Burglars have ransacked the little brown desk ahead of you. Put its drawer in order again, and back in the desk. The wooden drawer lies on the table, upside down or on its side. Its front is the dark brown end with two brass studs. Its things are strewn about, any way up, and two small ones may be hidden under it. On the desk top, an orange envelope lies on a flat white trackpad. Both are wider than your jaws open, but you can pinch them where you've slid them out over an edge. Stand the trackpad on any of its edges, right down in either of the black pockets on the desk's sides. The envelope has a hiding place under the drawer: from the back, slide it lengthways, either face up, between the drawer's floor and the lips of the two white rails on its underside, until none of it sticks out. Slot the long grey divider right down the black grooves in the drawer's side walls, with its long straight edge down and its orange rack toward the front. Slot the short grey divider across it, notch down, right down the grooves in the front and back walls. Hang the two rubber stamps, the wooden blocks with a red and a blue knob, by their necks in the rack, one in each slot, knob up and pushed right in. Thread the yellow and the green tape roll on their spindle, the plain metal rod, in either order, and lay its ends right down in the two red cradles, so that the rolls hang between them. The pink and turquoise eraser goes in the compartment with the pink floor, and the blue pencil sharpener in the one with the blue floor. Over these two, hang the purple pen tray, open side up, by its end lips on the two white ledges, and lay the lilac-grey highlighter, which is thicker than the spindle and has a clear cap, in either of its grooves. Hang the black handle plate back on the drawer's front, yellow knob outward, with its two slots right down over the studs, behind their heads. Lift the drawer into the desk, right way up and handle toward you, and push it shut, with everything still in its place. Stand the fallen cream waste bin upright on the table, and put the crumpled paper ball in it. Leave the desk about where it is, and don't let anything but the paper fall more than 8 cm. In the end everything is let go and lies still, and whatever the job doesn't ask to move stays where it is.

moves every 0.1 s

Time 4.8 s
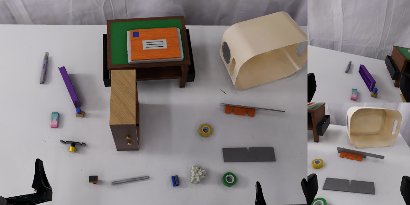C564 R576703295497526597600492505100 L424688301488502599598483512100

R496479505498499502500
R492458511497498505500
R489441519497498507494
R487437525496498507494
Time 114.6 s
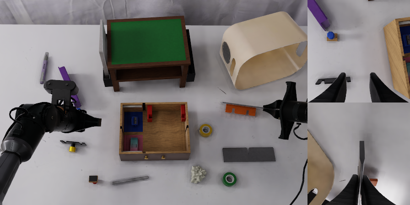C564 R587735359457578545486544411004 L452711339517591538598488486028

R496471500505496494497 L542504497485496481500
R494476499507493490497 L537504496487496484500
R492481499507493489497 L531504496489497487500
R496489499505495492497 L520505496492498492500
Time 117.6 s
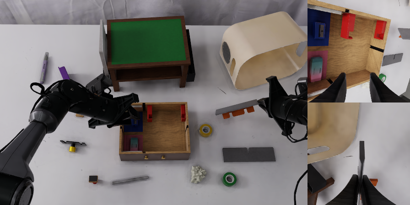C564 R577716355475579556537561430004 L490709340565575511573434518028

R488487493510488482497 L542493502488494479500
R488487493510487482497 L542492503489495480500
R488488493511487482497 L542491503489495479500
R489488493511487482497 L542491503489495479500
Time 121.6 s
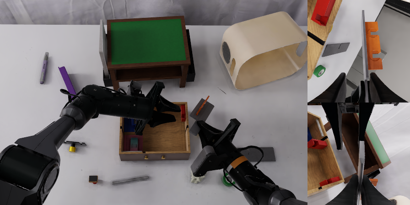C564 R530705334446520582539420545004 L516706342590543506536418545028

R491508495503494497497
R494507496502496498497
R496505497501497499497
R498504498
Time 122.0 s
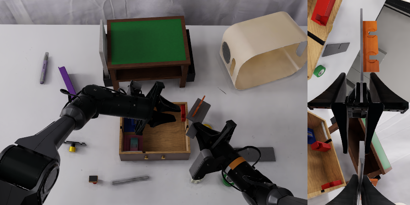C564 R529706333443519580535418544004 L516706342590543506536418545028

R499504499
R499504499
R499504499
R500503499
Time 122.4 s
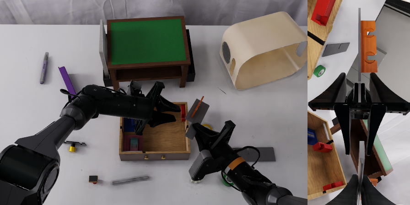C564 R528706333442519579534418545004 L516706342590543506536418545028

R500502499
hold
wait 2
L506502500
L513505501
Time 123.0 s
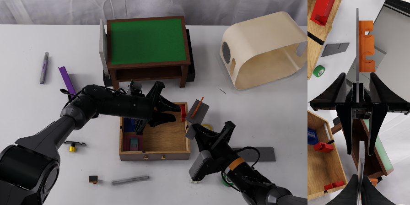C564 R528707333442519579535418545004 L517705342590542506535418545028

L511505501
L512510502500498500500
L511513503
L511515504
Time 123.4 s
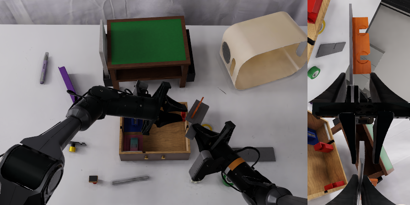C564 R528707333442519579535418545004 L520705342591541507534417544028

L508513503
L507512503
L507511504
L508512504
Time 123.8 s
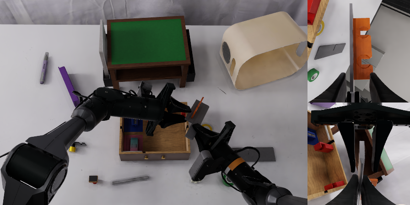C564 R528707333442519579535418545004 L523707342591541507534417544028

L508512503
L507512503
L504510503
L502509503
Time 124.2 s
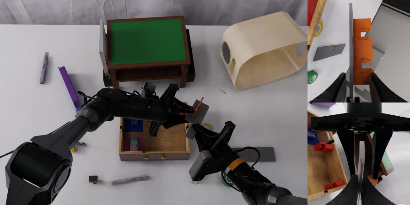C564 R528707333442519579535418545004 L525708342591541507534417544028

L501509503
L500509502
L500509502
L500507502
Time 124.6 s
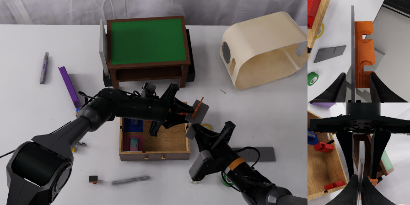C564 R528707333442519579535418545004 L526709343591542507534417544028

L500505501
L500503500
L500501500500500500472
L500500500500500500472
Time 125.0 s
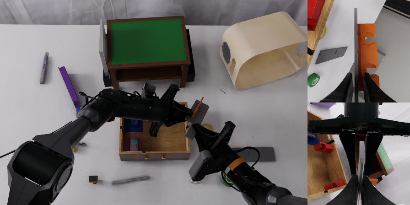C564 R528707333442519579535418545004 L526710343590542508535418545008

L500500500500500500488
hold
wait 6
R500500500500500500517
R500500500500500500517
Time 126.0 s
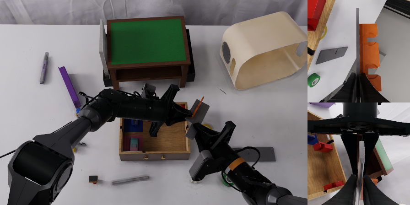C564 R528706333442519579535418545008 L526710343590542508535418545004

R500500500500500500511
hold
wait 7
R506498493
R513496485
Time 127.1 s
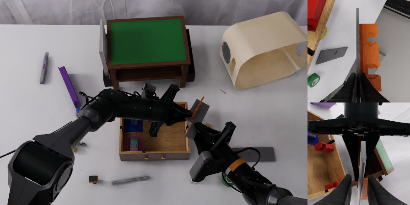C564 R529707331442519579535418546019 L526710343590542508535418545004

R517494479498500501507
R518493478497500503507
R511494485491497507521 L496493499506505502497
R505495493486494511519 L491487499512510504497
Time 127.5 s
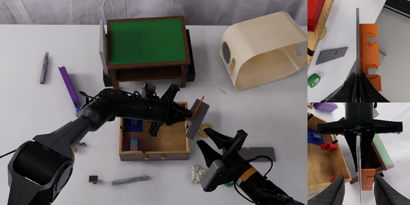C564 R533704325439521577538423551039 L525710343590543507536417542004

R500496498483493513527 L489487497517514505496
R497494501483492514519 L487488496519516505497
R497492502483492515526 L487491496519517506497
R498491503483493515519 L488494496519517506497
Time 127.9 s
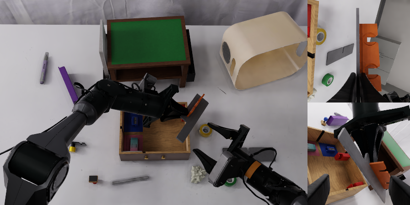C564 R532704324429525566543442569075 L522707343588547501546413518004

R499493503489495510509 L488495496519517506497
R499495502495497505500 L488497496519517506497
R500497503 L487498496518517506497
R501497504 L487498497518517506496
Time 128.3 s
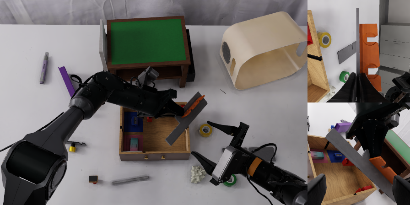C564 R532703324425526561544450575080 L519705342585552495552415491004

R502496505 L487499497518517506497
R502496505 L487500498519517506497
R501497504 L487501498519517506497
R501498502 L487501498519516506497
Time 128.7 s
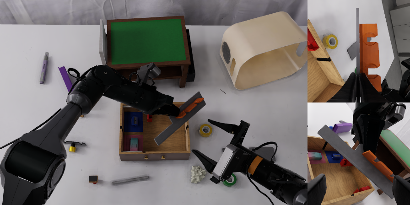C564 R532702325425525561544450574080 L516705342581558492552422464004

L487502498518516506497
L486502498518516506497
L486501499519516506497
L486501499519516506497
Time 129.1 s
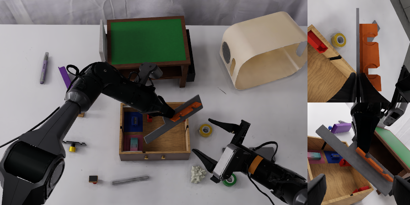C564 R532702325425525562544450574080 L512706341576564490547435441004

L487500499520516506496
L487500499519516506497
L488501499519516506497
L488502499519516506497
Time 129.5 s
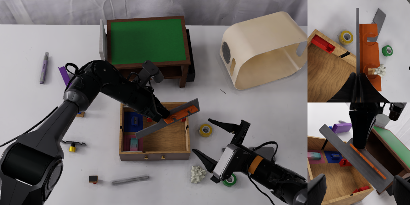C564 R532702325425525562544450574080 L509706341571570491538452421004

L488503499519517506497
L489503499520516505497
L489504500520516505497
L489506500519515506497
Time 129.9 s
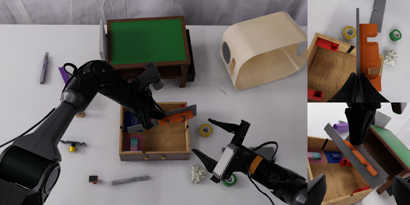C564 R532702325425525562544450574080 L506707341566575493523471407004

L488509501519515506497
L488511501519514506497
L490515500518513506496
L492517501516511505496
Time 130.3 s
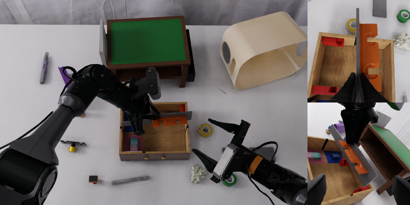C564 R532702325425525562544450574080 L503710341562579499508492401004

L494515501512508504497
L496513500507505503497
L497512500503502502497
L498511499
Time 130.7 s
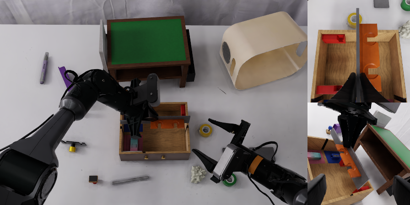C564 R532702325425525562544450574080 L502713342560580501502500400004

L498512499
L499513499
L499514499
L500513499
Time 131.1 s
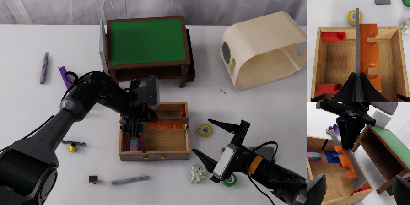C564 R532702325425525562544450574080 L501715342560580502502502400004

L500511498
L500508498
L500507498
L500507498
L500507498
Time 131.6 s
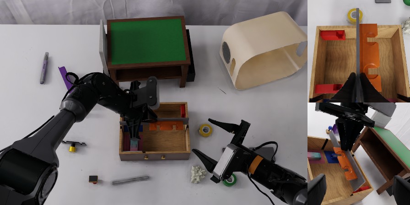C564 R532702325425525562544450574080 L501716342560580502502501400004

L500506499
L500504499
hold
hold
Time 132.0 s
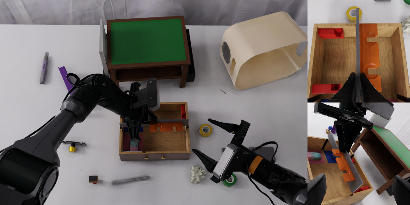C564 R532702325425525562544450574080 L501718341559580501502500400004

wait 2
L500502501
L499503501500500499497
L499505501
L499505500
L499506500
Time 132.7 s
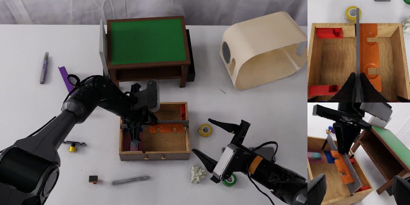C564 R532702325425525562544450574080 L501719341560580501502500400004

L499507501
L499508501
L499509501
L499508500
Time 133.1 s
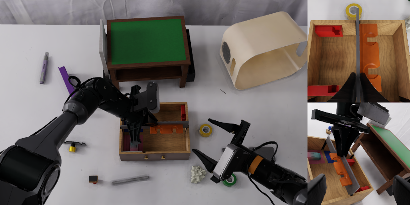C564 R532702325425525562544450574080 L501722341560580502502500400004

L499508500
L499508500
L499507500
L500507500
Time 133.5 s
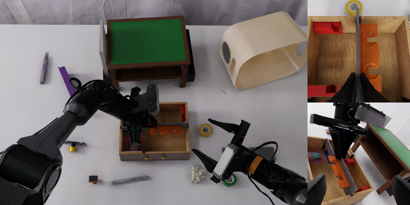C564 R532702325425525562544450574080 L501724341560580502503500400004

L499508500
L499507500
L500508500
L500508501
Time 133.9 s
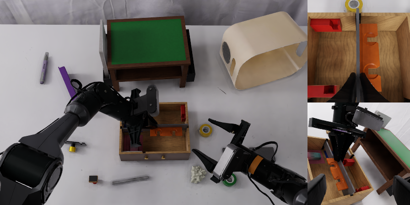C564 R532702325425525562544450574080 L501726341560580502503500400004

L500507501
L499508500
L499508500
L500507500
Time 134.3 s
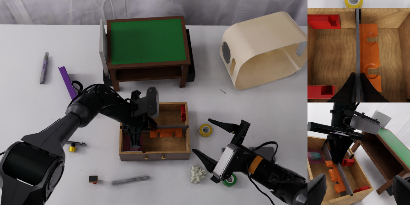C564 R532702325425525562544450574080 L501729341560580502503500400004

L500507500
L499508501
L499507501
L499504501
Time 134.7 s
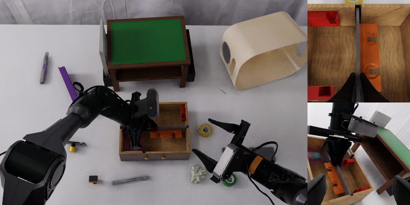C564 R532702325425525562544450574080 L501731341560580502503500400004

L499502500
L499502500
L499502500
L499502500
L499502500
L499502500
L499502500
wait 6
R504505500503504493500 L500501499500500500514
R508510500505507486500 L500501499500500500511
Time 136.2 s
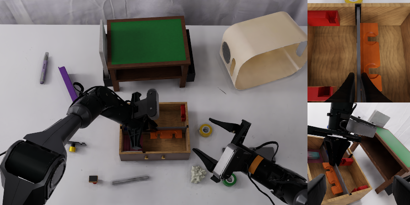C564 R533702325427525564544447572080 L501732342560580502503500400011

R512516500506509480500 L500500499500500500507
R514521499505509477500 L500498500
R516523499503508475500 L494491501
R517523499502508475500 L489484500
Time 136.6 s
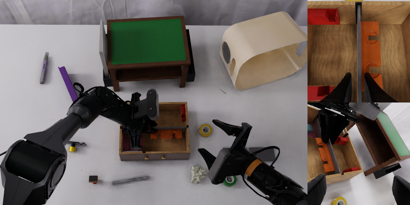C564 R537706326441537572535432564080 L501732342560580502503500400015

R517524499499507475495 L480476499500499501500
R517525498497506474495 L473467498501499502500
R517524497495504476500 L464469497504495505500
R516521498494503478500 L459476496506492509500
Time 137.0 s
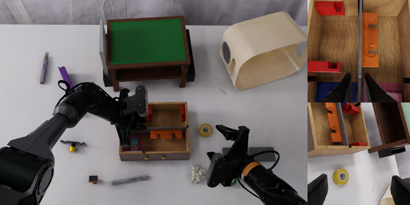C564 R543714326457553573519426564076 L492725341557582505506502400015

R512515499494502483500 L463483496506492509500
R511514499493502484500 L461485499507490510500
R511515499491502484500 L459485501508489511500
R510515499491501486500 L461485501508490510500
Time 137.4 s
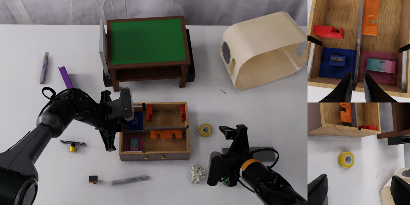C564 R547717326469564571508428569076 L479722339546588515514509401015

R511518498488501486495 L460485501508489511500
R512519498486501486495 L458484500509489511500
R511518497486501488500 L461485501508489510500
R511518496485500489500 L459484501509489511500
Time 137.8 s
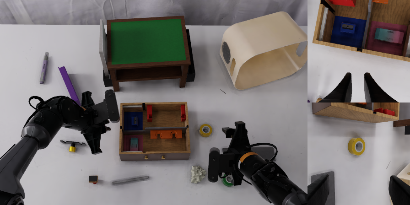C564 R550721327480576562500436577071 L467719338532591525523518404015

R510519496483499490500 L457484501509489511500
R509518496483499492500 L460484501508489510500
R511518495482500494500 L459484501509489510500
R511517495481500496500 L459484500509489511500
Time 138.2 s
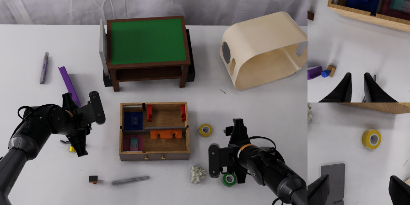C564 R554725327486586549495450587071 L454716337518592534530528409015

R510516495482500497500 L461484501509490510500
R506512494487500498500 L473487502507493507500
R507514494484500500495 L486489503505496503500
R509517495480500501495 L495491503504497501500
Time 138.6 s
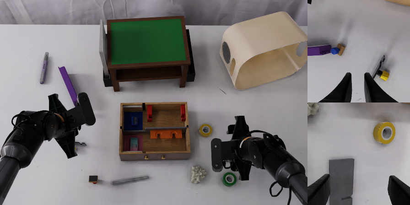C564 R556728327488592538496462592069 L446715336509592539533534412015

R507514495483499501500 L497491503503498500500
R506513493483499504500 L497491503503498500500
R505513493483499506500 L498491503503499500500
R505512493484499506500 L498493503
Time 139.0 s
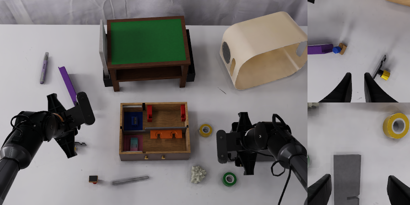C564 R559732328485597520498479598067 L446714336508591540534535413015

R502509493488498505500 L499495503
R502508493489498505500 L499496502
R502508493488499506500 L500497502
R502509494487499508500 L500498502
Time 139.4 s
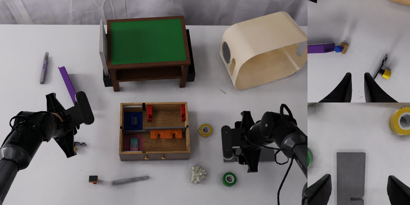C564 R561735328480597510499490599067 L446713337508591541535536413015

R502509493487499508500 L500498502
R500507493490499507500
R498504493493499504500
R497502493496498503500
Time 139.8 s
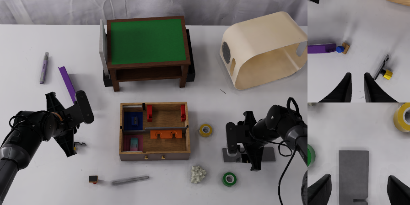C564 R563736327475597503500497600067 L446713337508591541535536414015

R497502494497498502500
R497502494497498502500
R497502494497499502500
R497502495497499501500
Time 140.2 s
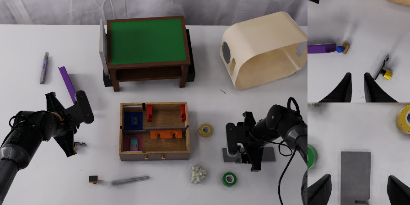C564 R562736327474596501499498600067 L446713337508591541535536414015

R498501496
R499500498
hold
hold
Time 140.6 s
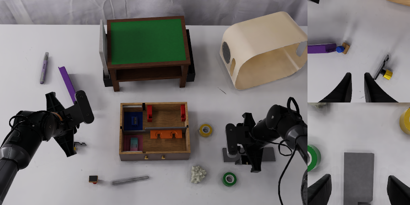C564 R562737326473596500499500600067 L445713337508591541535536414015

hold
R498507500
R496513500
R495515500
R496512499
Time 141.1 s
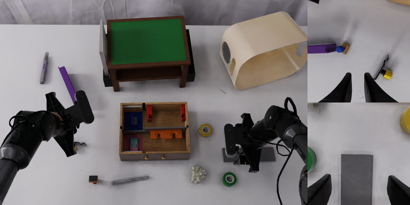C564 R561739326473596500499500600067 L445713337508591541535536414015

R497511498
R497511498
R497511498
R497511498
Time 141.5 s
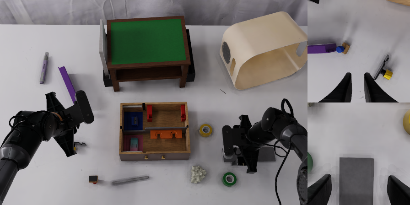C564 R561742327473596500499500600067 L445713337508591541535536413015

R497512498
R497511497
R498508497
R499505497
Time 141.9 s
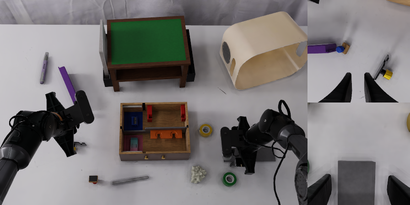C564 R560744327473596500499500600067 L445713337508591541535536413015

R499503498
R499503497
R500503497
R500503497
R500502498
R499502497
R500502497500500500460
R499502497499500500460
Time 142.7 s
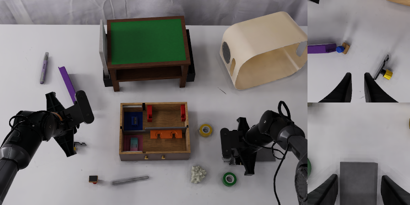C564 R560745326473596500499500600051 L445713337508591541535536413015

R500502499499500500460
R500502500500500500460
R501502500500500500460
R501502500500500500460
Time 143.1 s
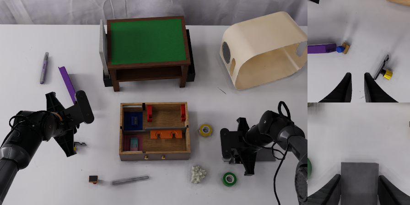C564 R560745326473596500499500600043 L445713337508591541535536413015

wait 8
R501493499 L512498497498494495500
R501484499 L524495494496489490500
R501477500499501500490 L532494490494484486500
R501471501499502500490 L536494488492482485500
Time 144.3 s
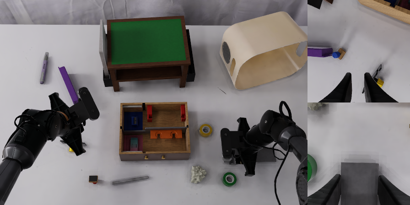C564 R559742325472596499499501600043 L452711336511591540547530417015

R494469506497507503490 L537495487491481484500
R487469510494512507490 L537495487491481483500
R481470512492516510490 L537496487491481483500
R477470512491518512490 L537496488491481483500
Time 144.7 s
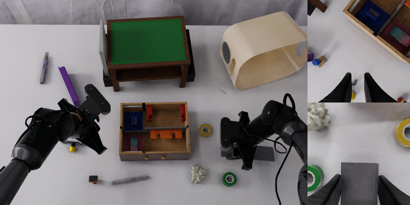C564 R555734326466594496511508599043 L463709333519591536567515427015

R475472512490519512490 L537497488492481483505
R475474511489520512490 L538498488492481483505
R474474511489520513490 L538499489492481483500
R474475511489519513490 L538498491492480483500
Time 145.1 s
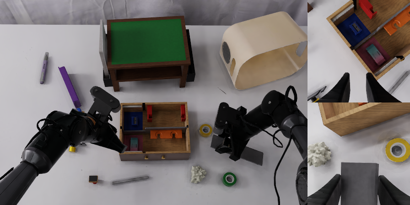C564 R547728329453588493530523593043 L474708329527590534582497442019

R473476512490519513490 L538499492492480483500
R474476512490519513490 L538500492492480483500
R474478512490519513490 L538502492493481483500
R474478513490519513490 L538502493493481483500
